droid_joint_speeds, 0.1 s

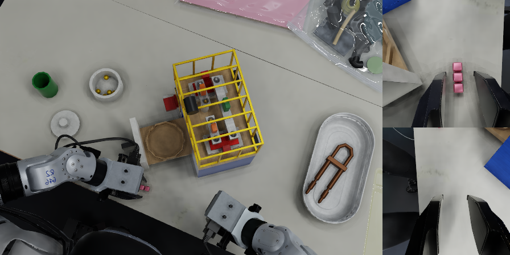R joints -56 -87 72 -42 58 23 22, 178 -69 62, 11 66 -74, 99 -17 0, 24. L joints -21 73 -40 -33 -29 23 -30, 176 87 13, 9 -67 -74, -99 -13 0, 28. Camera 101 -53 940, 24 9 -97, 37 -93 0

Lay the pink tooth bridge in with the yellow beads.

[0.00, 0.00, 0.00, 0.00, 0.00, 0.00, 0.00, 0.69, 0.00, 0.00, 0.00, 0.00, 0.00, 0.00, 0.00, 0.67]
